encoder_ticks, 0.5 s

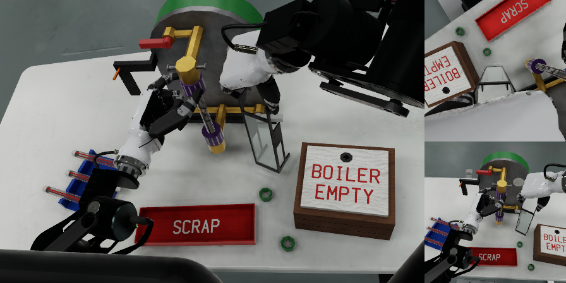R joints 104 -44 -16 96 -103 13 16, 412 -115 202, -12 5 -99, 48 88 -1, 52, tips -42 115 190, -42 183 204, -49 122 151, -69 128 142, -89 134 133. L joints -14 -6 -47 -94 72 35 1, 441 -9 224, 51 -76 41, 85 53 -7, 36, tips 37 93 198, 40 163 210, 44 111 154, 66 116 149, 87 119 142. Camera 6 -209 714, 53 25 -81, 13 -97 -22
3236,1551,1869,3138,878,2193,2231,52,-42,115,190,-42,183,204,-49,122,151,-69,128,142,-89,134,133,1891,1976,1514,979,2867,2441,2062,36,37,93,198,40,163,210,44,111,154,66,116,149,87,119,142

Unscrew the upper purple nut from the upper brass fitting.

3239,1550,1871,3135,887,2201,2221,36,-42,115,191,-42,184,204,-49,122,151,-69,128,142,-89,134,133,1891,1976,1514,979,2867,2441,2062,22,37,92,198,40,163,210,44,111,154,66,116,149,87,119,142
